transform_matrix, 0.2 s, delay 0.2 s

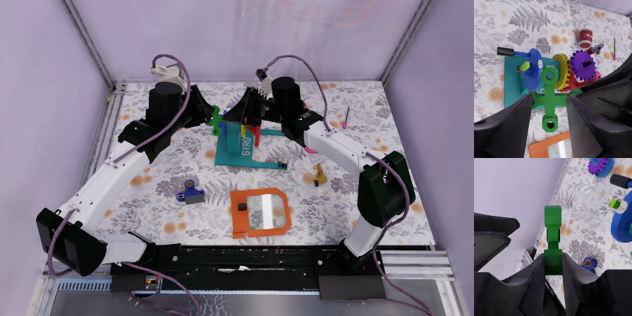R 361 54 273, 45 85 -29, 37 -47 -80, 18. L 356 122 308, 85 -32 -41, -11 -88 46, 35. Camera -194 15 965, 51 2 -86, 1 -100 -1
right matrix: 0.815 0.372 0.445 0.361 -0.252 -0.465 0.849 0.054 0.523 -0.803 -0.285 0.273; gripper: 0.018
left matrix: 0.511 -0.114 0.852 0.356 0.343 -0.882 -0.324 0.122 0.788 0.458 -0.412 0.308; gripper: 0.035

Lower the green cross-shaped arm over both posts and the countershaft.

right matrix: 0.815 0.371 0.446 0.361 -0.252 -0.465 0.849 0.053 0.522 -0.804 -0.285 0.273; gripper: 0.000
left matrix: 0.518 -0.110 0.848 0.358 0.335 -0.886 -0.320 0.123 0.787 0.450 -0.422 0.309
